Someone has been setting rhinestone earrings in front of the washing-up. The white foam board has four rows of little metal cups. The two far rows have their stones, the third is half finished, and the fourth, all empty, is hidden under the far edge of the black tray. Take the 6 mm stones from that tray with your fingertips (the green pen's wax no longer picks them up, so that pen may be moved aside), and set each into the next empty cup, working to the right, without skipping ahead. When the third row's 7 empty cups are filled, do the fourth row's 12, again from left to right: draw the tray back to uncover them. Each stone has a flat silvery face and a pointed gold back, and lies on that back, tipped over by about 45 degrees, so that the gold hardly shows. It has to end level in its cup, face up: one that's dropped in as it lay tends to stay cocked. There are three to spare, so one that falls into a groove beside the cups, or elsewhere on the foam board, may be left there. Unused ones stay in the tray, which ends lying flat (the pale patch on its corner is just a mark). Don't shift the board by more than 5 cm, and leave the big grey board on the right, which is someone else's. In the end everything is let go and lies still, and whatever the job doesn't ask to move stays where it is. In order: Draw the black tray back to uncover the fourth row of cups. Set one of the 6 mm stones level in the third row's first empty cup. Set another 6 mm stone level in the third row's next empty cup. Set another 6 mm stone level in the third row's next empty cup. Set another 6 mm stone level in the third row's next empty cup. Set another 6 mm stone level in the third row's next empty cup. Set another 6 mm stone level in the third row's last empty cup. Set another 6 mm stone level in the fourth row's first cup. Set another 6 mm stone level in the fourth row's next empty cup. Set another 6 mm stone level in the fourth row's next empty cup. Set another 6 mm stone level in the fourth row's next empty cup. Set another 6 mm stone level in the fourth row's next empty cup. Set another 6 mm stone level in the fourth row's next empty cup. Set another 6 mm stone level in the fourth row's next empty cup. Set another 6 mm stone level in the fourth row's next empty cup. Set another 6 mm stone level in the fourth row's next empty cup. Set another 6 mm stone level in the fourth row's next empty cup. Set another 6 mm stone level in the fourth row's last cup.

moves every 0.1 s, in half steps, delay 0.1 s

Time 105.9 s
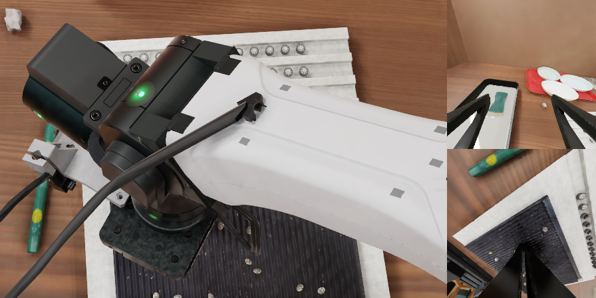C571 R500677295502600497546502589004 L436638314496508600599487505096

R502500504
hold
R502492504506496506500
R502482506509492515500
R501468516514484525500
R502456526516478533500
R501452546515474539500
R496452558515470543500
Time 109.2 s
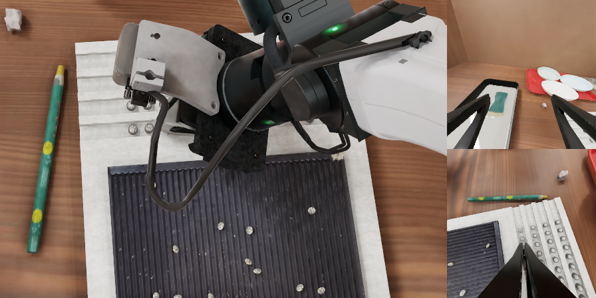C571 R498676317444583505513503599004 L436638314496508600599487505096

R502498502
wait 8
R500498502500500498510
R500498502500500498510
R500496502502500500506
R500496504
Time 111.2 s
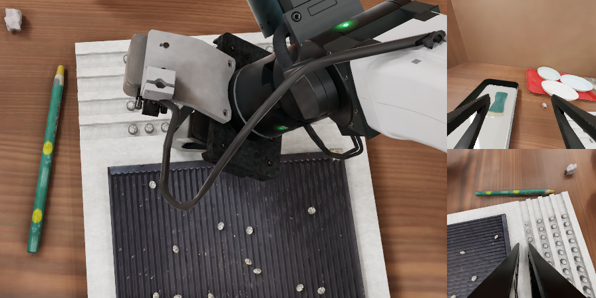C571 R500675314445584501509505599014 L436638314496508600599487505096

R503470428504470520500
R508490422499474514500
R508500426497476512500
R503500436497478512500
R501502440497480512500
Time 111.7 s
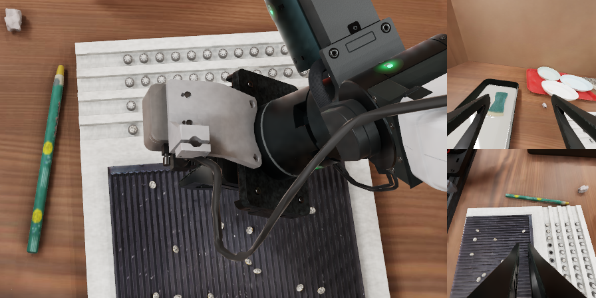C571 R502670303439579496494501600014 L436638314496508600599487505096

R498502448495484510500
R497500454495486510500
R495500462497488508500
R493502463495486508500
R490504467495486508500
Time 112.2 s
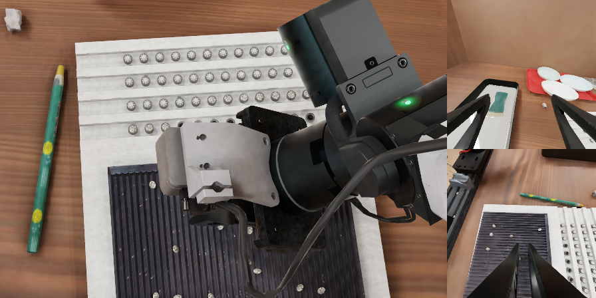C571 R504670296437578492488501599014 L436638314496508600599487505096

R488506467495486508500
R489510465495486508500
R488508469495486508500
R490504477495490508500
R489502481495492508500
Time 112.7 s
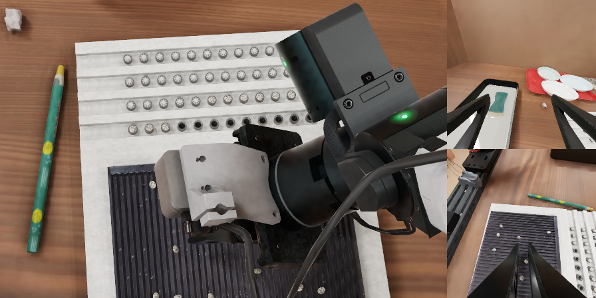C571 R503671293437576488483501599014 L436638314496508600599487505096

R491504481496494506500
R491504483496494506500
R491502483496494504500
R493502487496494504500
R497502492
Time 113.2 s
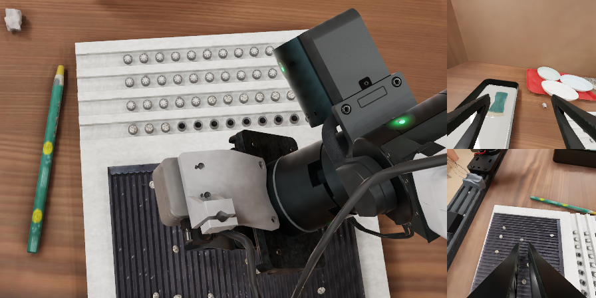C571 R502671291435575486481501598014 L436638314496508600599487505096

R498504496
R500506496
R500504498
hold
hold
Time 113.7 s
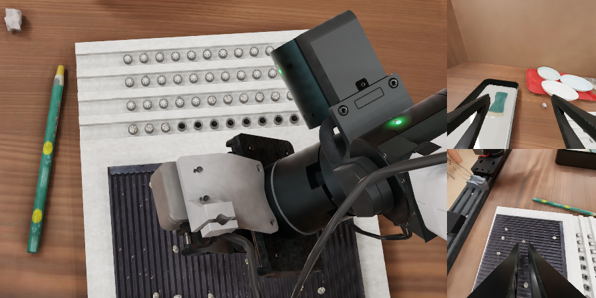C571 R502671290435574485479502598014 L436638314496508600599487505096

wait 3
R496506500
R492512499
R490514499
R492516497
R492516497496506496500
R492518497496508496500
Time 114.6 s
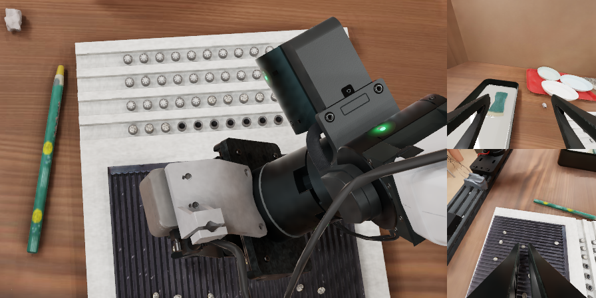C571 R500673290434574484477500597014 L436638314496508600599487505096

R496514500496508496500
R502512502496508494500
R504508504496506494500
R504506504498506496500
R504504506498506496500
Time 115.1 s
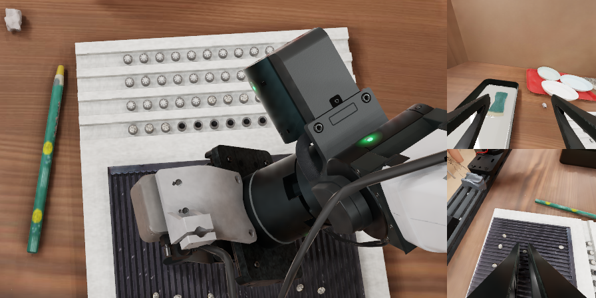C571 R498675289434574484478502597014 L436638314496508600599487505096

R504504506500506496500
R504502504
R504502504
R504502504
R504502504
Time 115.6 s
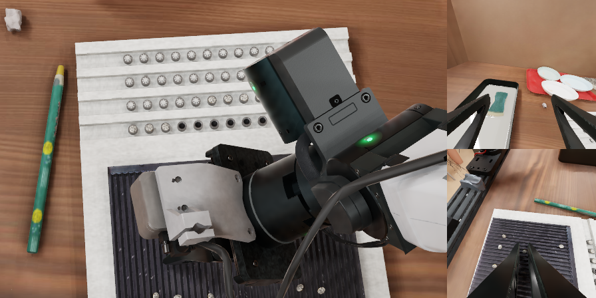C571 R498675289435574484479503598014 L436638314496508600599487505096

R504502502
hold
hold
hold
hold
hold
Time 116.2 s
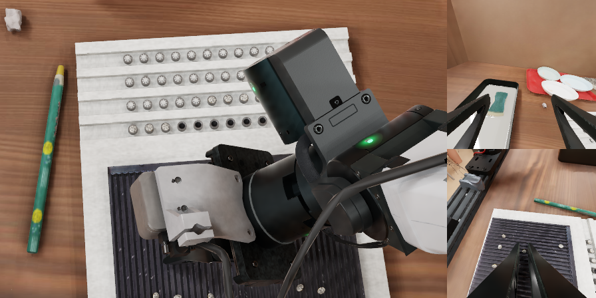C571 R498675289435574485480503598014 L436638314496508600599487505096

hold
hold
R502502500500500500491
R500502500500500500491
hold
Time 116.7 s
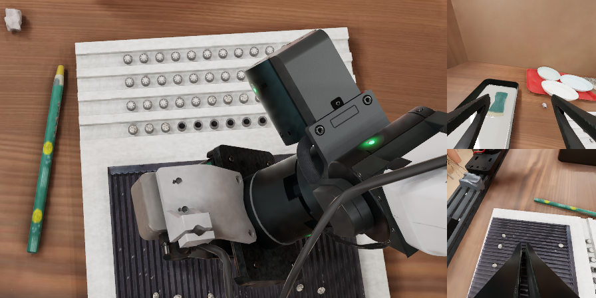C571 R499675289435574485480502598006 L436638314496508600599487505096

hold
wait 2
R500492504501498492506
R500482504503498484500
R498468522508498473500
R493458540513496467500
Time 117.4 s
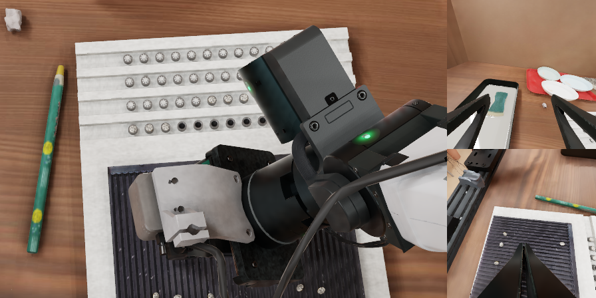C571 R500675289441579484480505598004 L436638314496508600599487505096

R486454573518496469500
R479456597520494471500
R482472573513494483500
R485484571513492481500
R487488569509492481500
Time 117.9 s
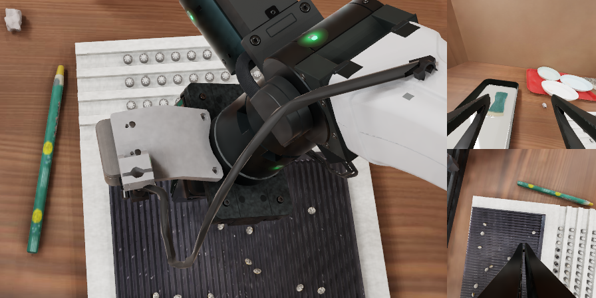C571 R501671301463592490481503598004 L436638314496508600599487505096

R481486567509492485500
R481492561509492489500
R484498549507494488500
R483502545505494490500
R483500537505494492500
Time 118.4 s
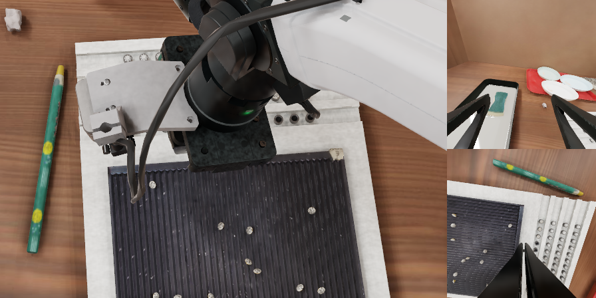C571 R501673311479598494479502598004 L436638314496508600599487505096

R481496533504494496500
R482492523
R481496515502494500500
R479500510500494498500
R477504508500494496500
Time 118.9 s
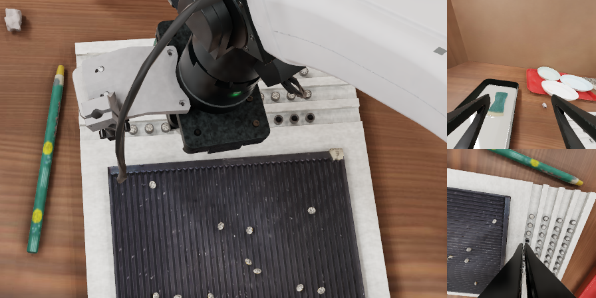C571 R502676316487599497478500598004 L436638314496508600599487505096

R477504506500496496500
R477500506
R477494506
R478494504
R478494502498498506500
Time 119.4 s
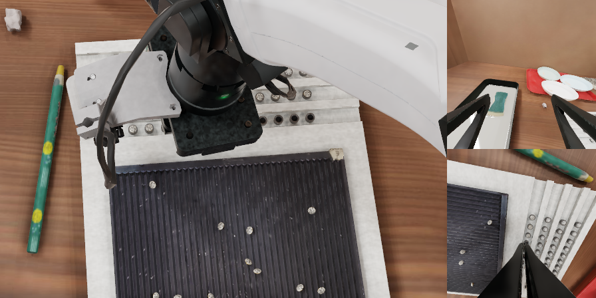C571 R502677317493600498476500597004 L436638314496508600599487505096

R478494502496498506500
R478494500496498506500
R480494500498500506500
R484494497498500506500
R488494497498500506500
R492496497
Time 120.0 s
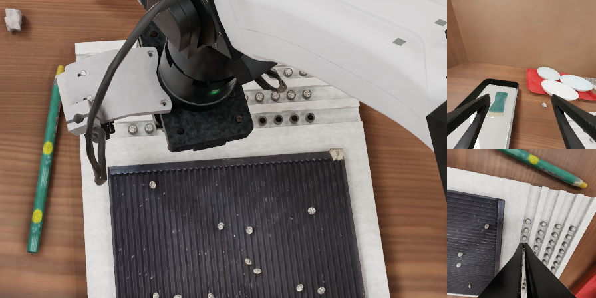C571 R500677317492600498475500597004 L436638314496508600599487505096

R496498498
hold
hold
hold
hold
